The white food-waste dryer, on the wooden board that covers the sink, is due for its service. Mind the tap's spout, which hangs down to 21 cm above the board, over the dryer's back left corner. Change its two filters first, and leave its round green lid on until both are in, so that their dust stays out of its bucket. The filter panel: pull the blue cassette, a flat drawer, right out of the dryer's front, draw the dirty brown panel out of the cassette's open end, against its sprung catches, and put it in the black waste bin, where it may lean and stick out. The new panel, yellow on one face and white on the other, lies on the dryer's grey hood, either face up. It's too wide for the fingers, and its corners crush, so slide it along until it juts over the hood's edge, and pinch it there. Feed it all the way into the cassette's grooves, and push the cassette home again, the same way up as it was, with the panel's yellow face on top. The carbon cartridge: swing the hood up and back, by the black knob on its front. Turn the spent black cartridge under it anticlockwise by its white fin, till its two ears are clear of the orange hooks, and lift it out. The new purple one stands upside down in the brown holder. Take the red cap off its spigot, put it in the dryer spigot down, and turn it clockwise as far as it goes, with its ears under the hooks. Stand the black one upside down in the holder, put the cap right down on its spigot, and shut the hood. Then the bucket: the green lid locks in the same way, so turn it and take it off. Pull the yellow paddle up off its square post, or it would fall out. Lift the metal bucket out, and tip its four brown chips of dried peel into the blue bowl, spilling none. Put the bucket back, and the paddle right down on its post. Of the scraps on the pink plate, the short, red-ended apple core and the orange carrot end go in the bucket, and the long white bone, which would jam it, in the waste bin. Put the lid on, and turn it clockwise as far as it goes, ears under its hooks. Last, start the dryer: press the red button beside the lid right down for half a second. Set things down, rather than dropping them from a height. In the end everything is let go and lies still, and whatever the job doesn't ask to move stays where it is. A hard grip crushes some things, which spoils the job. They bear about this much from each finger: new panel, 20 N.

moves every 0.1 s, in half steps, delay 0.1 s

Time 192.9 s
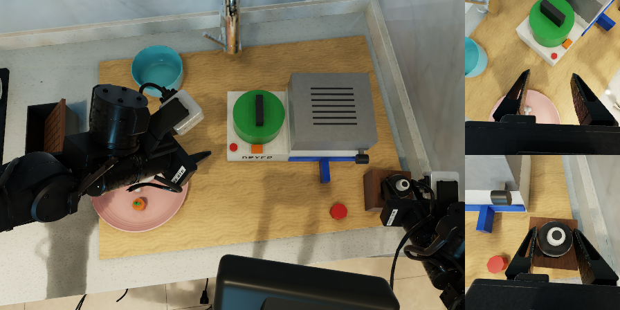C573 R581659288502558581600501498045 L488635300554571546564500423050

R500506497
R500506497
R500506497
R500506497
R500506497
R500506497
R500506497497498500540
R500506497497498500540
R501502498498500499540
R502490504503500500523
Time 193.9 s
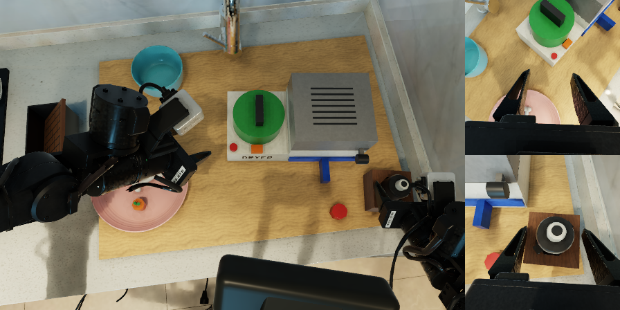C573 R581661287501561579600500498085 L488635300554571546564500423050

R499490504503500500508
R500494503
hold
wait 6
R500474487
R500450472
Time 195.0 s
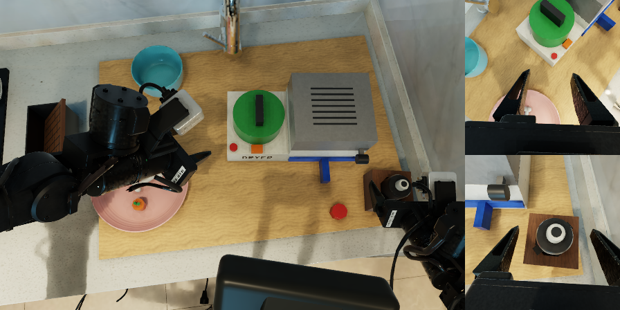C573 R581660286502561579600499498092 L488635300554571546564500423050

R485446465497506500500
R470462460492512501500
R448496463486516504500
R439516471486522504500
R431534474483520504500
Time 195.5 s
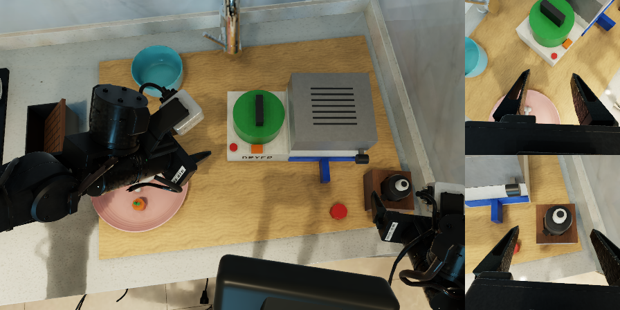C573 R576652278512565575599500485092 L488635300554571546564500423050

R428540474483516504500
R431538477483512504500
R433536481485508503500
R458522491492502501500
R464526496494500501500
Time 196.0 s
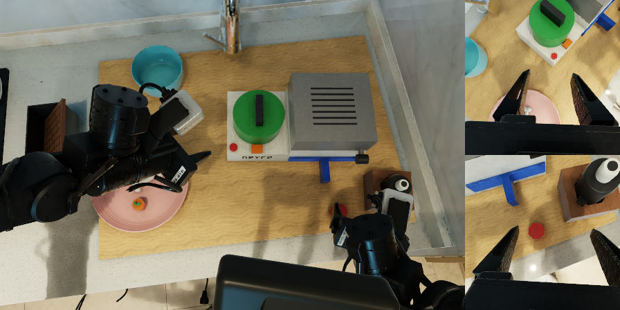C573 R560661273519575563596500472092 L488635300554571546564500423050

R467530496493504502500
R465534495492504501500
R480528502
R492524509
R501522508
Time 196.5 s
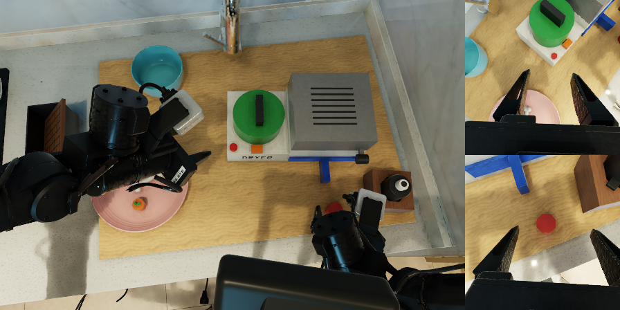C573 R555667273521577560595499469092 L488635300554571546564500423050

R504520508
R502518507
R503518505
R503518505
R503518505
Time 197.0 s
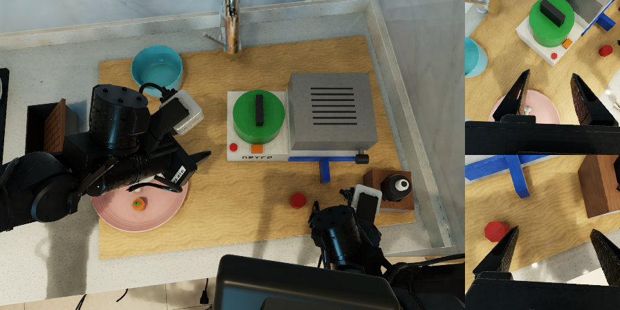C573 R556670275521577560595499468092 L488635300554571546564500423050

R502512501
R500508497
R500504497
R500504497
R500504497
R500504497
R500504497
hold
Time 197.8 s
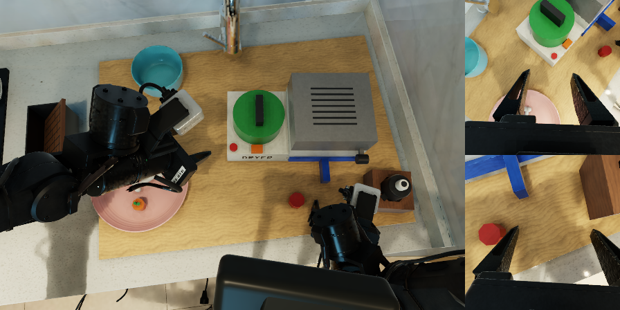C573 R556672276521577560595499468092 L488635300554571546564500423050

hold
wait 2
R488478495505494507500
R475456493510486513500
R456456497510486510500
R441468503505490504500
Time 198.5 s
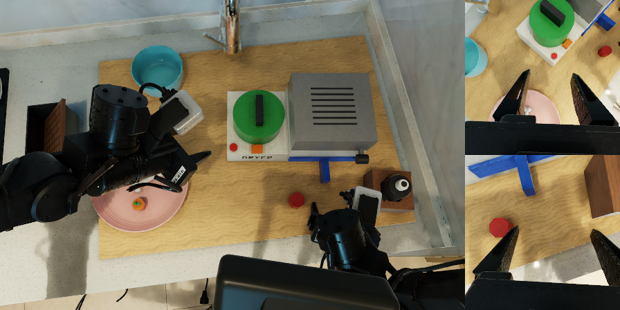C573 R553668275514576563596504473092 L488635300554571546564500423050

R431486511498492496500
R432492517495492493500
R455494514497496497500
R463502514500496497500
R467510515
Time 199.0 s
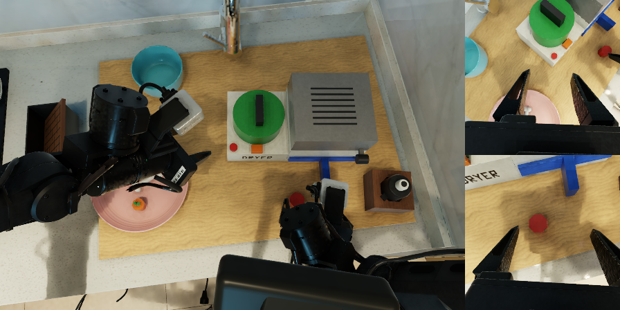C573 R540665278512577563598502479092 L488635300554571546564500423050

R465514515500496497500
R480508509
R491508508
R496512507
R500514510
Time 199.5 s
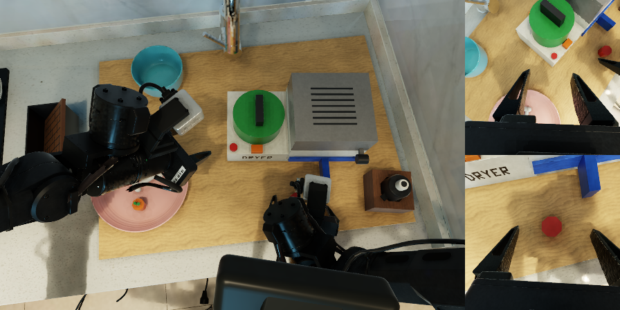C573 R535668279511577563598501481092 L488635300554571546564500423050

R501514511
R500512510
R498512509
R498512509
R499506507
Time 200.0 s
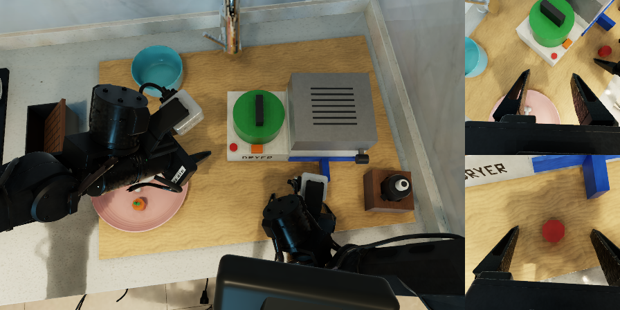C573 R535672281512577563598500481092 L488635300554571546564500423050

R499500504
R499498504
R499496504
R500498503
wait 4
R499502507501498498460
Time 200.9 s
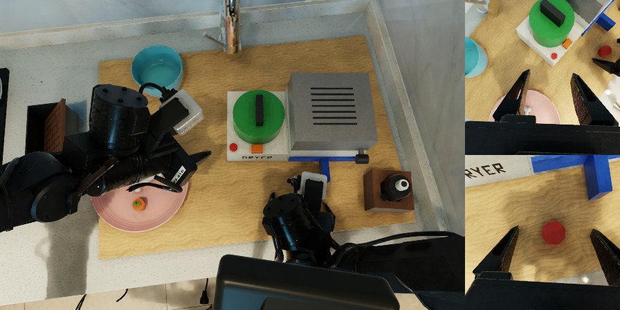C573 R535673282512577563598500481092 L488635300554571546564500423050

R500504513501500498460
R500504510500500500460
R499504502498500499460
R501502498498500499460
R500502497500500500470
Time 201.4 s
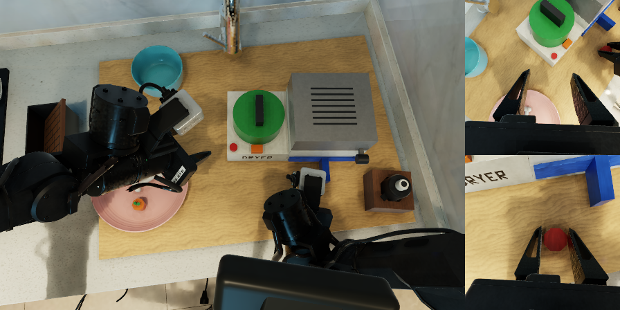C573 R535673284512576563598500482030 L488635300554571546564500423050

R500502497500500500473
R501500498500500500473
R501502498498500499473
hold
R504474498
R508446499
R525436505
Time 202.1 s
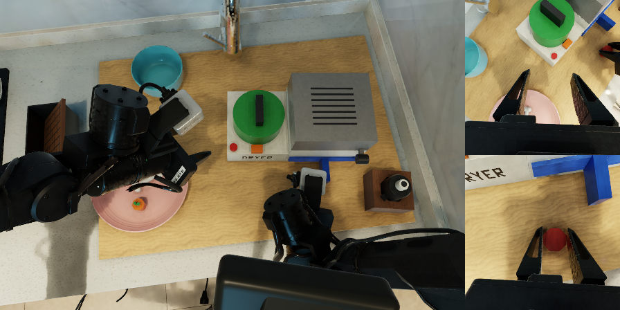C573 R536671283513578562598498482029 L488635300554571546564500423050

R538436510
R551446508
R557454506
R559454504
R559454504
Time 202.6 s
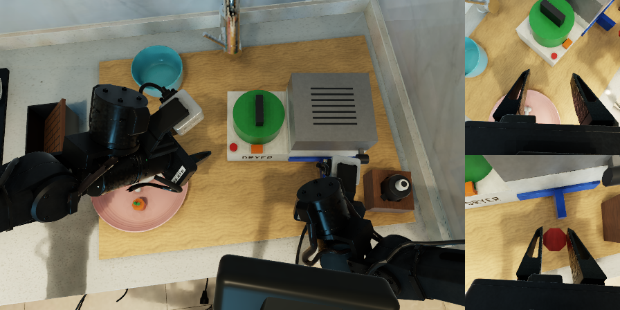C573 R546658285512577563598500482029 L488635300554571546564500423050

R560458505
R563460505
R566466505
R567468503
R569476505
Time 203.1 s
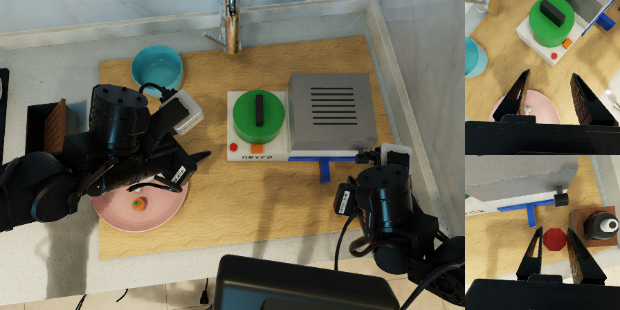C573 R560648286512577563598500482029 L488635300554571546564500423050

R567480503
R547488502
R538490500
R536492501
R538494500
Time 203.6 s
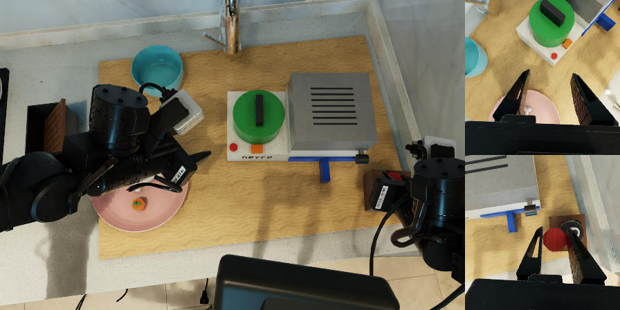C573 R573645287512577563598500482029 L488635300554571546564500423050

R532490503
R520494501
R513502500
R510508500
R511512499
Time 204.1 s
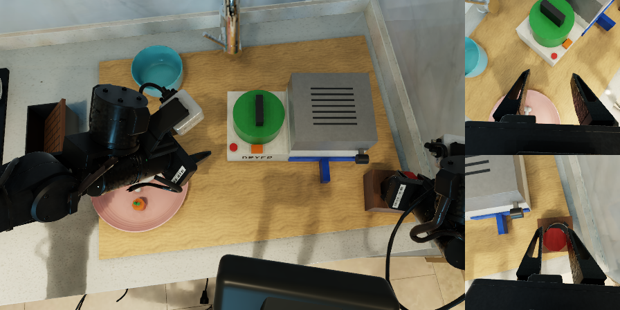C573 R578645287512577563598499482029 L488635300554571546564500423050

R512510502
R512512502
R510512500
R506508499
hold
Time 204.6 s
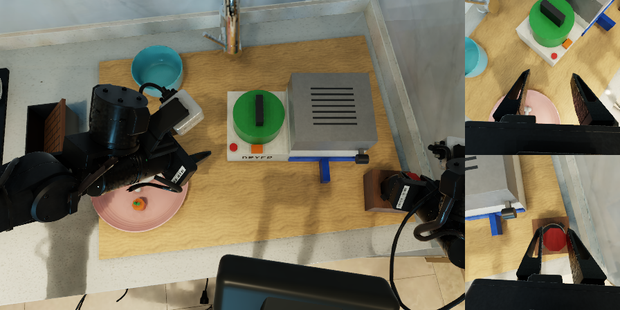C573 R581647287512577563598500481029 L488635300554571546564500423050

hold
hold
R501504498
R503510497502500501490
R505514497
R505514497
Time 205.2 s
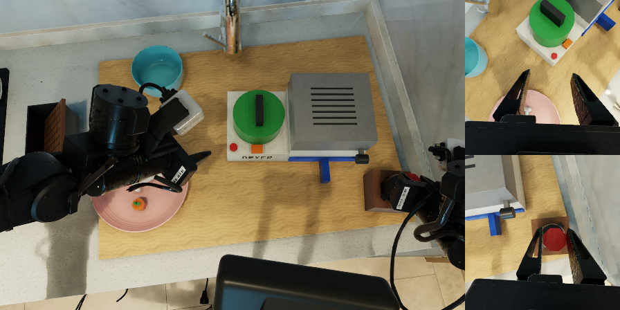C573 R581648287512576564598500482029 L488635300554571546564500423050

R501514498
R500514500
R500514500
R501516498
R500518497
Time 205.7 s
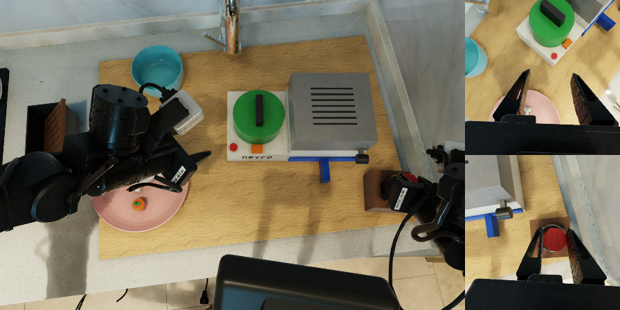C573 R581651287512576564598501481029 L488635300554571546564500423050

R500516500
R500514500
R500514500
R500510500
R501508498
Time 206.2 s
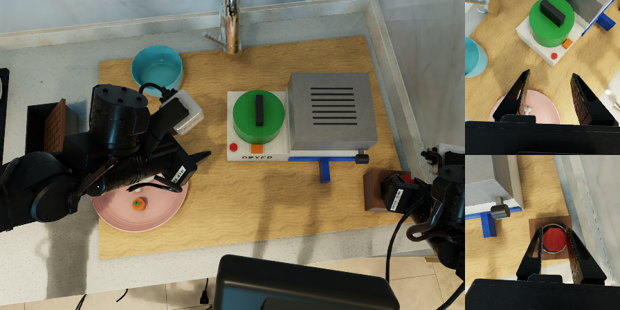C573 R581653288512575565598501481029 L488635300554571546564500423050

R500510497
R501510496
R501510496
R500508497
R501508496
R501508498
R501508498498500499540
R501508498498500499540
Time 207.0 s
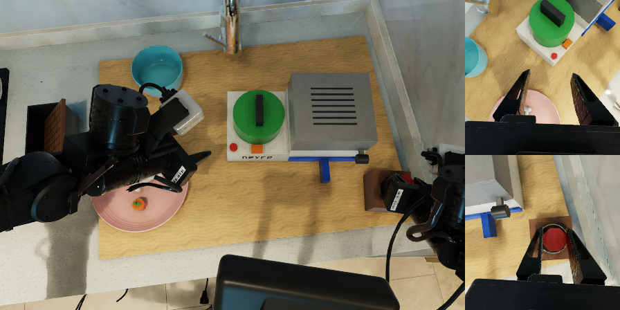C573 R581653288512575565598501481035 L488635300554571546564500423050

R500506497497500500537
R500496500502500501517
R500494503
R500494503
hold
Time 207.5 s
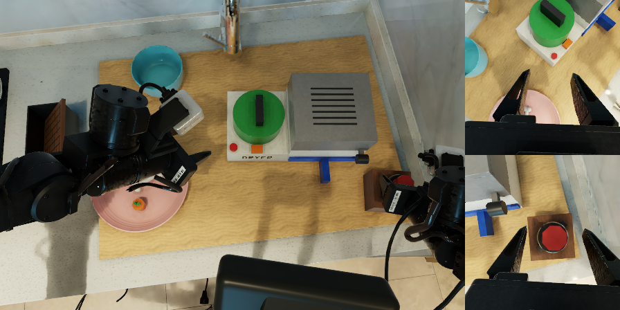C573 R581655287512576563598500482071 L488635300554571546564500423050

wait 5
R496472492
R491444485498500499500
R469436500
R448446519504498501500
R433468525503494500500
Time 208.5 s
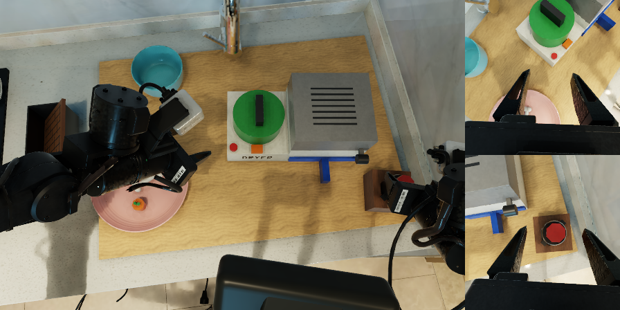C573 R577644287512576564598500481071 L488635300554571546564500423050

R429478527503494500500
R426484530504492501500
R425486529504492501500
R426488527506492499500
R426490527506492499500
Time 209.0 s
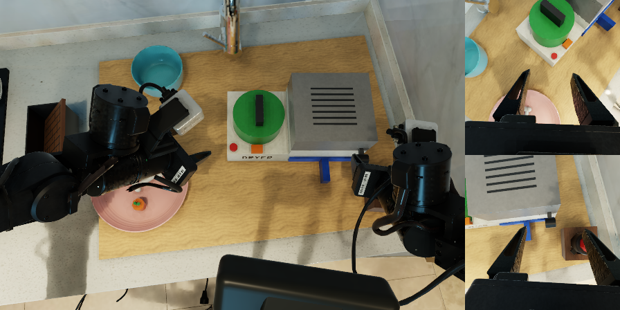C573 R562640293509573567599501486071 L488635300554571546564500423050

R426488527505492497500
R426486530504492495500
R426486530503492497500
R426486530503494497500
R426490530503494497500
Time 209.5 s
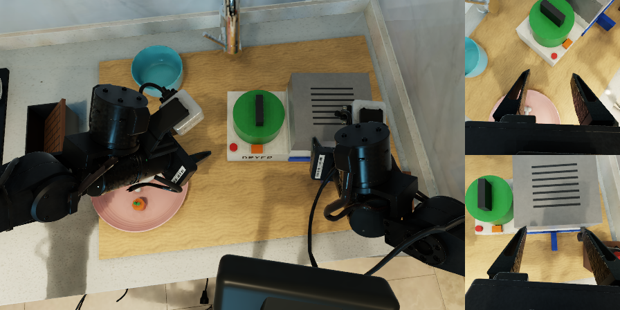C573 R545637300507571570600499491071 L488635300554571546564500423050

R425494532503494497500
R428502531503494497500
R426508530501492498500
R428516529502492501500
R430520528500494503500
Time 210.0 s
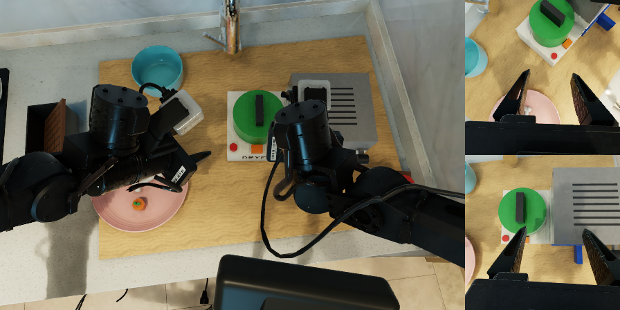C573 R528637308504569572600498496071 L488635300554571546564500423050

R456516516
R463518516502496501500
R465520521
R464522522500498503500
R476518511
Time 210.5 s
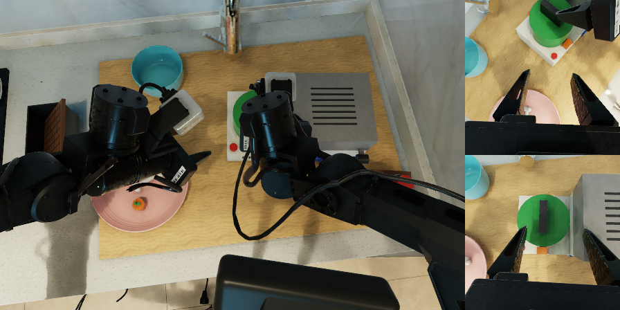C573 R517642314501568573600500499071 L488635300554571546564500423050

R488516511
R496514515
R499514517
R499518514
R497516510
